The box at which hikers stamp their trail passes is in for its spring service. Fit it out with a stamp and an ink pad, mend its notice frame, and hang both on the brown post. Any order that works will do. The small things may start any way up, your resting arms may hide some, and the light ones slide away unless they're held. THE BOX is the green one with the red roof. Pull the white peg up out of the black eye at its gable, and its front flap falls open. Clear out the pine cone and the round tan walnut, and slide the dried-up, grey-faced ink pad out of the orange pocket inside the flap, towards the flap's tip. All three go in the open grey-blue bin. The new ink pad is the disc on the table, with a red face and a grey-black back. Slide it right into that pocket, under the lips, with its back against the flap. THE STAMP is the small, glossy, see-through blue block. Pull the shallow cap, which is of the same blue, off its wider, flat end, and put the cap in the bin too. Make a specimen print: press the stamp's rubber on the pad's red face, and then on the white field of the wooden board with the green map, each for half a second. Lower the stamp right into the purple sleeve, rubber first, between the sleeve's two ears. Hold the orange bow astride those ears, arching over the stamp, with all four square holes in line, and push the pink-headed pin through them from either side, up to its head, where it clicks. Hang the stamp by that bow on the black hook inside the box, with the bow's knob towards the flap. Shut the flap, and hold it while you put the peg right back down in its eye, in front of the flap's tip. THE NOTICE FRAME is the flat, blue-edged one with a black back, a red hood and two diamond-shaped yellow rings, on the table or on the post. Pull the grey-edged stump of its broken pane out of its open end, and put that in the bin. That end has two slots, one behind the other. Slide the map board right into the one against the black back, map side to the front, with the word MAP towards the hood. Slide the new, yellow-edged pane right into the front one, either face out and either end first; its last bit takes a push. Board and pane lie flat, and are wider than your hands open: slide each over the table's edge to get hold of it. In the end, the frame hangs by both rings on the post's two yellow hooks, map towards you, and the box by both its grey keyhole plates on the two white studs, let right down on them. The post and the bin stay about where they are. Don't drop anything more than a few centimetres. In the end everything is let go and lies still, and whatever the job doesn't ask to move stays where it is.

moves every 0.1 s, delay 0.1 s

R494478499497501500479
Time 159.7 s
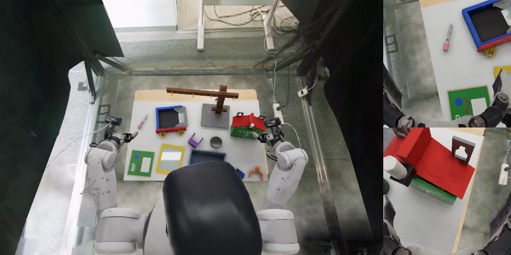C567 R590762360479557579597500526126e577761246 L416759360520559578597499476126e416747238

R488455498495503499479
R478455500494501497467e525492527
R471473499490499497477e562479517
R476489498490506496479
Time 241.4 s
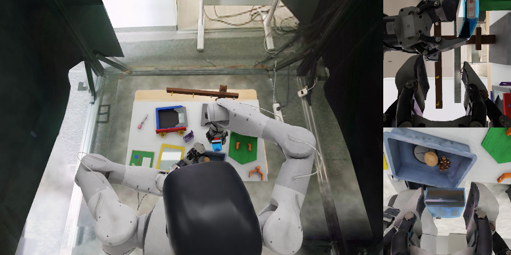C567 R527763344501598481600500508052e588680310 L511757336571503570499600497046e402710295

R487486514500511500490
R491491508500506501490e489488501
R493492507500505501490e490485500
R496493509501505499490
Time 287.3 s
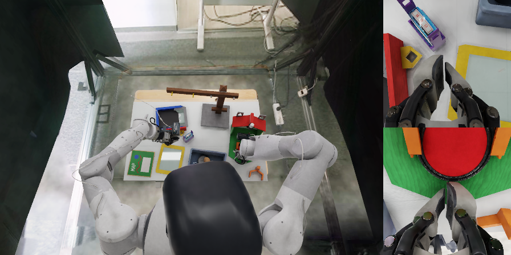C567 R566805333500600507599501486000e599676304 L478799355572570498499498400000e404716294

R501500507 L498501501
R501500507 L498500501
R501500507 Le499491505
R501500507 Le499489506
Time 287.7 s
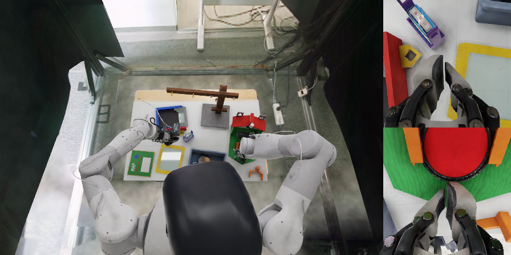C567 R566805335500600507599501486000e598676305 L478799355571570498499498400000e404714295

R500500504 L496501500
R500500504 L498501500
R500500503
R500500503
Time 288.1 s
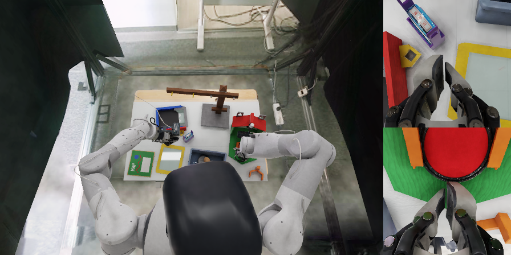C567 R567806335500600507599501486000e598676305 L478799355571570498499498400000e405712296

R500500503
R500500503
R500500503
R500500503
R500500503
R500500503
R500500503
R500500503 L499511499
R500500503 L500523499
R500500503 L501527497
R500500503 L501522498
R500500503 L500513499
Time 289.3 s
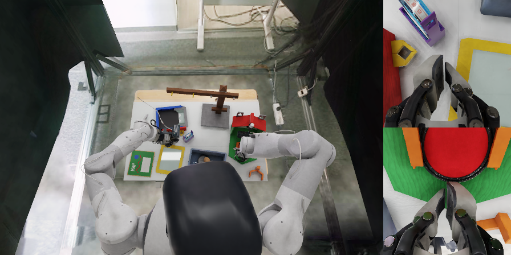C567 R567806335500600507599501486000e598676305 L477807355571570498499498400000e408715297

R500500503 L501507499e505500504
R500500503 L501506498e505499504
R500500503 L500506497
R500500503 L499505492
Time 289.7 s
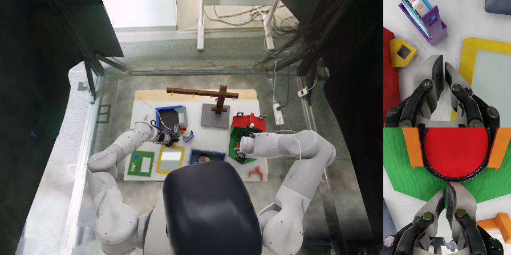C567 R567806335500600507599501486000e598676305 L478808356572569499500499400000e410715298

R500500503 L499504488
R500500503 L498504483
R500500503 L498504482
R500500503 L499504480
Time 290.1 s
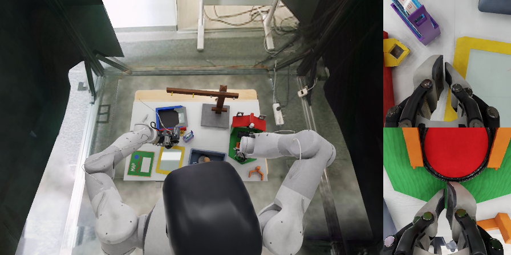C567 R567806335500600507599501486000e598676305 L477808354572570499500499400000e408715297

R500500503 L499506478
R500500503 L499505477e489494495
R500500503 L498507476e490494495
R500500503 L497507476
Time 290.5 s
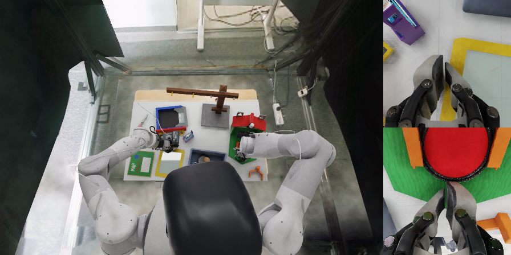C567 R567806335500600507599501486000e598676305 L477808347572569500500500400000e402713294

R500500503 L497507475
R500500503 L497506476
R500500503 L497506478
R500500503 L498505481
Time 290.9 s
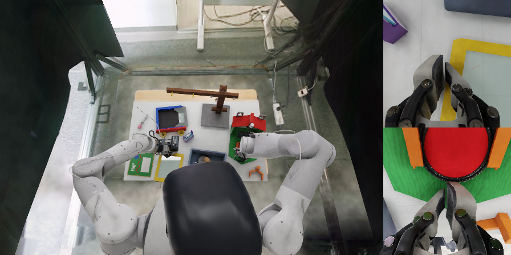C567 R567806335500600507599501486000e598676305 L477808341572569500500500400000e398711291

R500500503 L498505486
R500500503 L498505488
R500500503 L498505488
R500500503 L498505487
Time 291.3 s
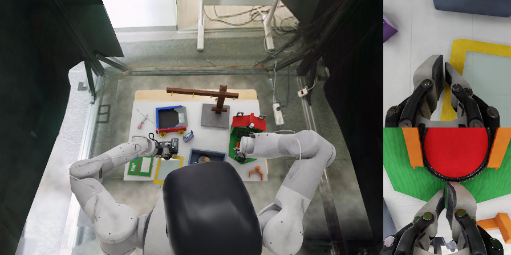C567 R567806335500600507599501486000e598676305 L476808337572570499500499400000e396711290

R500500503 L498505487
R500500503 L498505487
R500500503 L498505490
R500500503 L499505492
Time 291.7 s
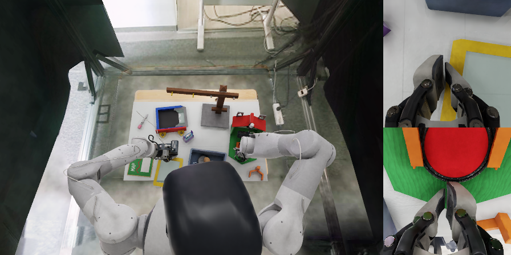C567 R567806335500600507599501486000e598676305 L476808335572570499500499400000e395710288

R500500503 L499505494
R500500503 L499505494
R500500503 L499504494
R500500503 L499504494
R500500503 L498504494
R500500503 L500500500500500500500
R500500503
R500500503
R500500503
R500500503
R500500503
R500500503
R500500503
R500500503
R500500503
R500500503
R500500503
R502487494505497499514 L493485504
R504474485507494499506 L486470508
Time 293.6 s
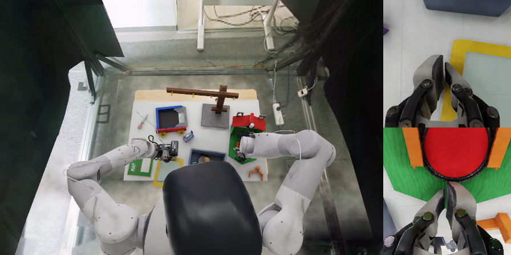C567 R567805335501600509599500487001e598675304 L475807334572570499499499400000e394710288

R507479486507492499500 L475475514
R509488498509491498500 L469489513
R509494500508492498500 L469498509
R509495501508492499505e510497492 L468498509
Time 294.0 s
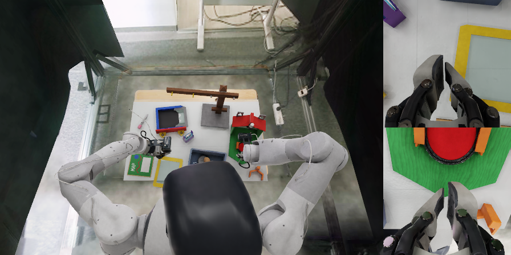C567 R569798332502598521600498499003e602669300 L466800338572570499499499400000e390705286

R510496503509491499505e510498492 L466498509
R509496502507493499500 L468499510500500501500
R509496502507493498500 L469498510
R510495504509491498500 L467497510
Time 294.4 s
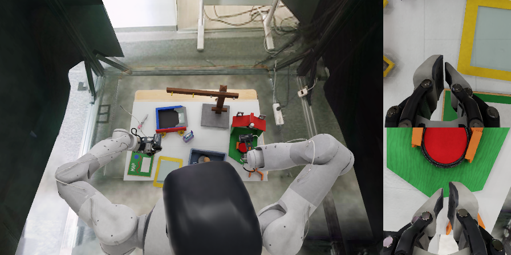C567 R573796334501595532599495512005e605667298 L453800341572570498498499400000e389704286

R509497502508492499500 L469498510
R510497501507493499500 L468499509
R510496502508491498500 L466499510499499501500
R510496502508492498500 L470499509e506495510
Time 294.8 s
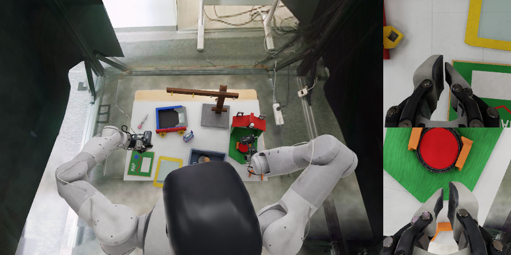C567 R576795335498591542597491522005e606666296 L442799345572570498498499400000e389703286

R511496503509491498505 L485499506e505494509
R513495505511489498505 L495500502
R515495504512489497505e509504495
R515495503512489497500e510506495 L502498501
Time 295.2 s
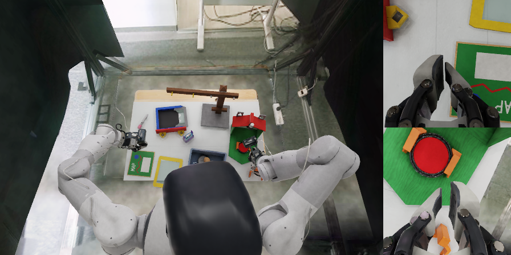C567 R580793337494583555592484535008e607666296 L434800347571571498499498400000e391702289

R514496503512489497500 L502498501
R515496505512489497500 L502498501
R514496505513490497505 L501499501e503494506
R514495505513490496505 Le503493507
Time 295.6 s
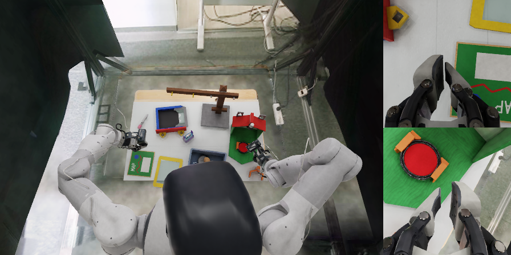C567 R585790340485570570582470548012e610669294 L434799347571571498500498400000e391701289

R512496504513490496505
R512495506514491496500
R511495505514492496500 L502498501
R509494505515492496500 L502498501
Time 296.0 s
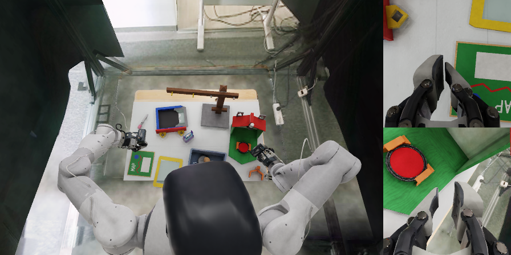C567 R589787342478556580572454552017e613675294 L434800347570571498499498400000e391700290

R508495505515492496505 L502499501
R507495506515493496505 Le503495505
R504493508516494496506 Le503494506
R503493508516494496500
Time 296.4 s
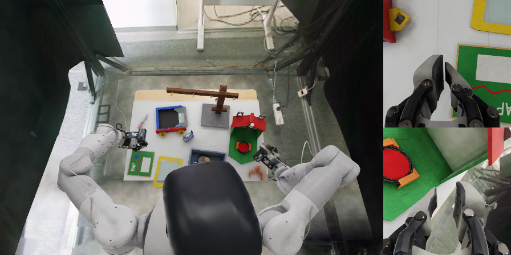C567 R592785345471538588562438548022e616683292 L434799347571570498500498400000e392699291

R501493507517495496505
R500493507517497496500e513525486
R498493507517498497505e513526484
R499491509518499497500
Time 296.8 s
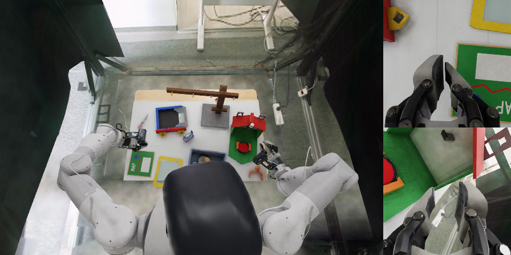C567 R592782348466518593554424534027e621692287 L434799347571571498499498400000e392698292

R500490509518499496505
R499496504511500498500 Le503495505
R506492507514504497500e523537441 Le504495506
R507491507510504498500e511525463 L498501498
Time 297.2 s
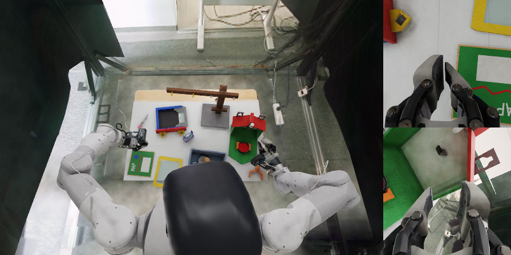C567 R589780350462502593550417522032e627704274 L435799347571570498500498400000e393697293

R508491507512503498500e504526471
R504493506513501498500
R503496505511501498500
R505498503506502499500
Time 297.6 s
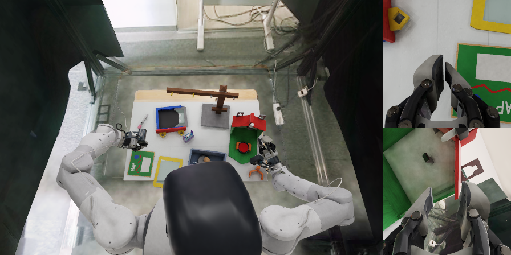C567 R589777352463489592548413509032e629714263 L434799347571571498499498400000e393697293

R501497503506500499505
R499496504509499498505
R499495504510500498500 Le503496505
R501496503508501499500 Le504496506
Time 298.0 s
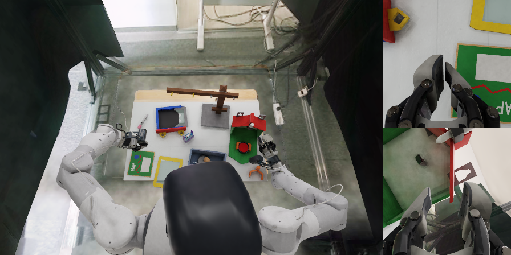C567 R590776354462479590545411498037e627721259 L434799347571570498500498400000e393697293

R502498502504501500500
hold
hold
hold
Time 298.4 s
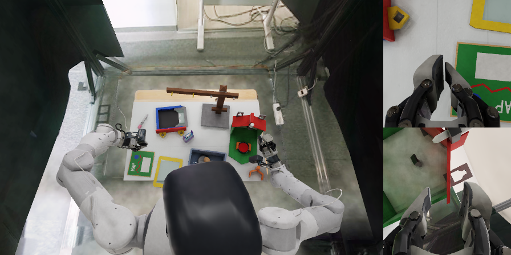C567 R590776355463474589544411493037e625726257 L434799347571571498499498400000e394696295

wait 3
L500510500
L499523499
L498525497
L497520497
L498512499
